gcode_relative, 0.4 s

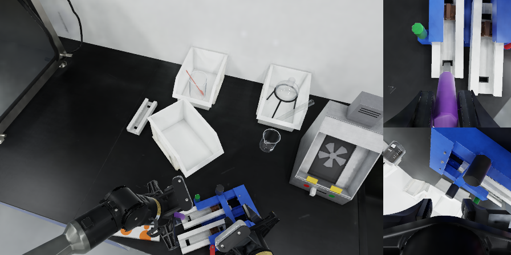R 359 -77 116, 74 43 -52, -67 53 -52, 41. L 313 80 114, 25 -30 -92, -78 -63 -1, 17. Camera 171 -8 790, 51 16 -84, 30 -95 1

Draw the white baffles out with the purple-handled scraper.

T1 G91 G1 X-31.3 Y20.5 Z-3.2 A7.2 B-3.9 C2.8 S40.1
T2 G91 G1 X0.7 Y3.1 Z37.0 A-0.2 B0.1 C0.0 S0.0
